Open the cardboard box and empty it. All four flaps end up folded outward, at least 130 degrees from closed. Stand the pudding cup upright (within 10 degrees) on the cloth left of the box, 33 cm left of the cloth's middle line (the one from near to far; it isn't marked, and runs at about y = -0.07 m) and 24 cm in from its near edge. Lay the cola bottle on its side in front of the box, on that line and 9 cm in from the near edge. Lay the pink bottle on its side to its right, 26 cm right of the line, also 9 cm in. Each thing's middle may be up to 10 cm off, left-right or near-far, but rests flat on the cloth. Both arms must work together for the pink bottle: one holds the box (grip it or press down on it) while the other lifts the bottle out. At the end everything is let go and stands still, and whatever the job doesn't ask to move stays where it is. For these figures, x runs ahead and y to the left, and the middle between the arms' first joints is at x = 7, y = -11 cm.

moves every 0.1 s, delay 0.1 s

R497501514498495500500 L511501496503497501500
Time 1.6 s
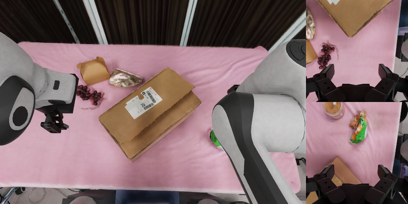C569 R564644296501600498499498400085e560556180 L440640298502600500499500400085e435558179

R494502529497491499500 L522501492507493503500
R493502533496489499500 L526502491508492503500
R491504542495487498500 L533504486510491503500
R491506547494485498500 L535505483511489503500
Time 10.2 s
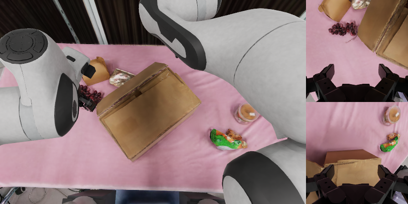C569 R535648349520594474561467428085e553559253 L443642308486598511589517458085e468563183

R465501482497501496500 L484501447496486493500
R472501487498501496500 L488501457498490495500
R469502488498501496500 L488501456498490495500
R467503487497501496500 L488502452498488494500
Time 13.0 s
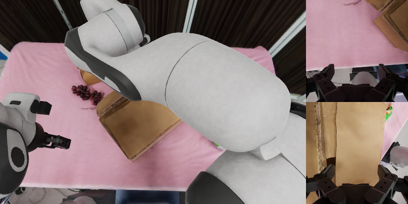C569 R497655322533586462556449434085e540563254 L431643275500600500600500491085e476582164

R493504503
R495502504
R496500505
R497499504
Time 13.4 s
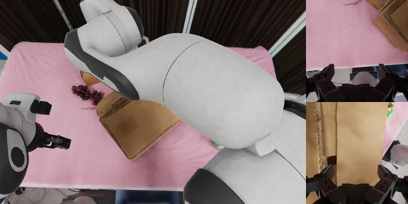C569 R495657322533586461555449434085e540563255 L431643275500600500600500491085e476582164

R498499503
hold
hold
hold
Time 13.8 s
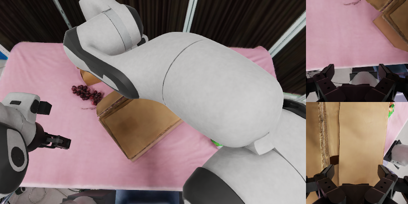C569 R495656323532586462555450434085e540564256 L431643275500600500600500491085e476582164

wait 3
R503511498
R505521496
R509530492
R513534488
R516532486
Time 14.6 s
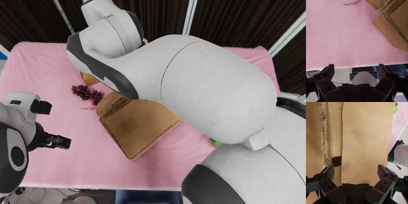C569 R495663322532587461556450434085e539564256 L431643275500600500600500491085e476581164

R518527485
R519523485
R519519484
R519515485
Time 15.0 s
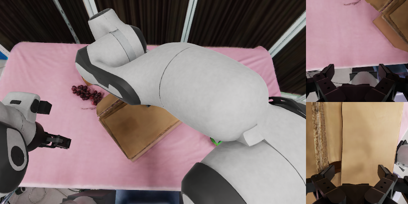C569 R496671320532587461556450434085e540564257 L431643275500600500600500491085e476581164

R518511485
R516504488
R515499489
R515486489
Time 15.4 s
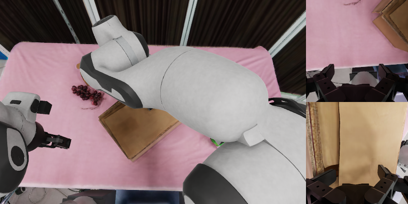C569 R498673318532587461556450434085e540564256 L431643275500600500600500491085e476581164

R516476488
R519462484
R522451480
R529439471
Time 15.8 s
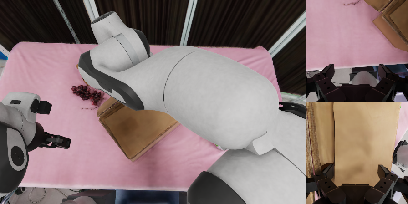C569 R498668318532587462556451433085e541562253 L431643275500600500600500491085e476581164

R536432462
R534449465
R540453458498497500500
R545457451498496500500
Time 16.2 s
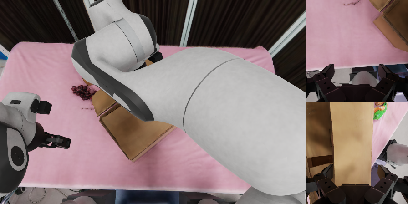C569 R504649312532587463554451432085e546555241 L431643275500600500600500491085e476581164

R548464448497492500500
R549470449498488500500
R549475451498485501500
R541484460499488500500
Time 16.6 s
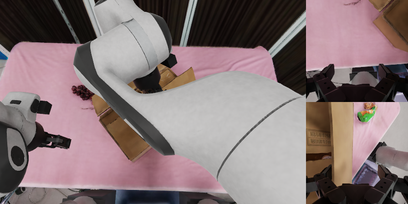C569 R514640301534587464560450437085e552551227 L431643275500600500600500491085e476581164

R543490462499485500500
R546494462500482499500
R548496463500480499500
R549502462501478499500
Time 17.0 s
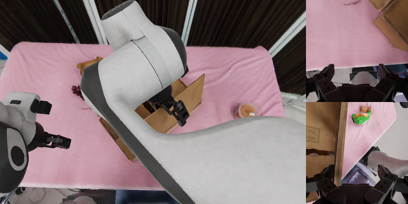C569 R521637293537586467566450445085e556549216 L431643275500600500600500491085e476581164

R549508461501477499500
R545512464502478500500
R544516466502478500500
R543517468502478500500
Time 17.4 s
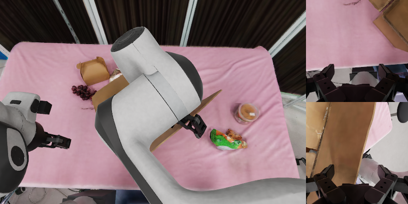C569 R531638284544586473575449458085e561550203 L431643275500600500600500491085e476581164

R525514486502477500500
R507509504503476501500
R490505521502475500500
R482503531501474500500
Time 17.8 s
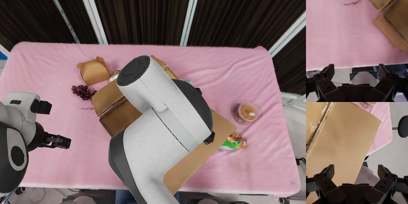C569 R535642281547587483582450473085e565551194 L431643275500600500600500491085e476581164

R483503529500478498500
R480502532499478498500
R477501536499477497500
R480500533499479497500
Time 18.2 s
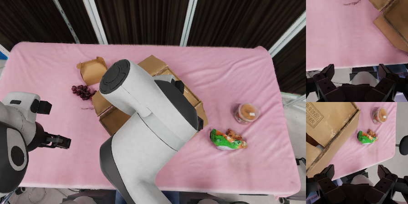C569 R528643289548588495587452489085e564551199 L431643275500600500600500491085e476581164

R477500535499478497500
R476500537499477497500
R479499533499479497500
R477500534499479497500
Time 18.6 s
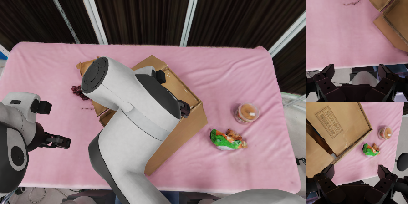C569 R519644299548587506587452508085e560549206 L431643275500600500600500491085e476581164

R476500536499477497500
R479500533499480497500
R479505534499479497500
R478510537499477497500
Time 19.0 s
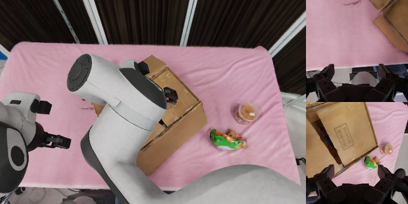C569 R511644308546587515584452524085e556549213 L431643275500600500600500491085e476581164

R482511533499479497500
R484518532499480497500
R487521530499481497500
R489522528499482497500
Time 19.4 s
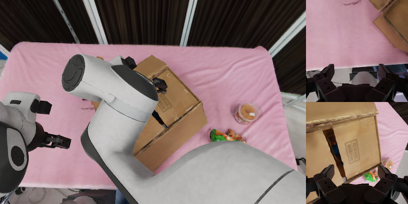C569 R505649316543587522579452537085e553550218 L431643275500600500600500491085e476581164

R492520525499484497500
R497512520499489497500
R500509518500490497500
R501506517500491497500
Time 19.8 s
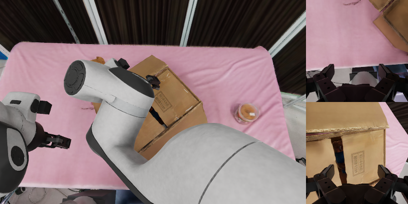C569 R501655321540587527574451547085e550550224 L431643275500600500600500491085e476581164

R501506516500491498500
R502506515500492498500
R503506515500492498500
R504506514500492497500
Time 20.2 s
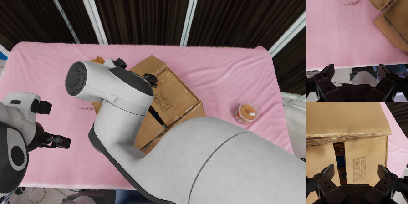C569 R499658323539588529571452551085e549551227 L431643275500600500600500491085e476581164

R504506514500492497500
R503505513500493497500
R504503512500494498500
R505501510500495498500
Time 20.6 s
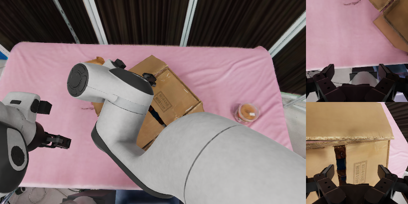C569 R498660325538587530569451553085e549551228 L431643275500600500600500491085e476581164

R506499509500496498500
R507498508500496497500
R507498508500496497500
R506498506500497498500
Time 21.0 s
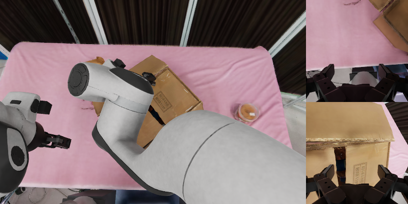C569 R499660326538587531568451555085e548551229 L431643275500600500600500491085e476581164

R504499504
R502500502
hold
hold
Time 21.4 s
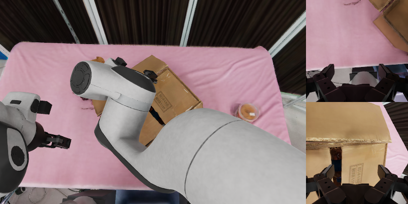C569 R500660327539587532566450556085e548551229 L431643275500600500600500491085e476581164

hold
R502510502
R505519506
R509527508
R512531509
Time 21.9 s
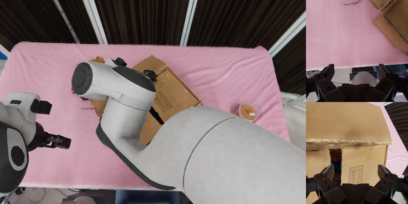C569 R500662329538587532565450557085e548552231 L431643275500600500600500491085e476581164

R514531508
R514528506
R513525505502503501500
R513522504502503501500
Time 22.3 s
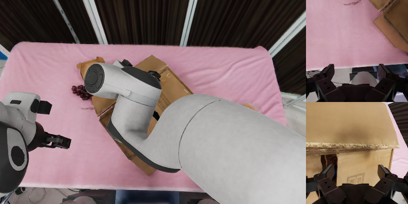C569 R504671333539587531565450558085e546554237 L431643275500600500600500491085e476581164

R510516502502503501500
R508511500502503501500 Le505503501
R506504499502503501500 Le506503502
R505500498502503501500
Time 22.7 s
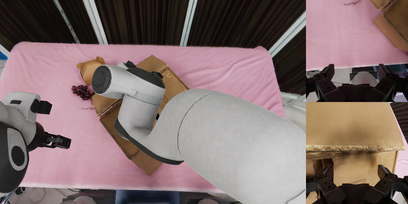C569 R506675334538587532565450558085e546554239 L431643275500600500600500491085e476581164

R506490499502503501500
R507479499502503501500
R511465503502503501500
R515452505
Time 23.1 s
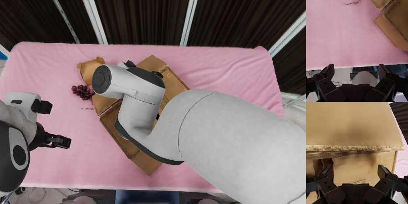C569 R506672335538587533565450557085e547554238 L430643275499600499600501492085e476581164

R516456503
R521454505 L512501505500498500500
R525456506499502499500 L521502511500495502500
R526456507498502499500 L528503515499492504500
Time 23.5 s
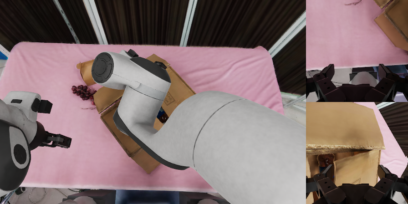C569 R508662339537586535566449556085e549552233 L432643276500600500600500492085e477582165

R520467502498503499500 L522502512499493504500
R522469504497503500500 L525502515499491504500e507497509
R524471506496502501500 L530503519499488504500e507494512
R529469510496502501500 L536504523498486505500
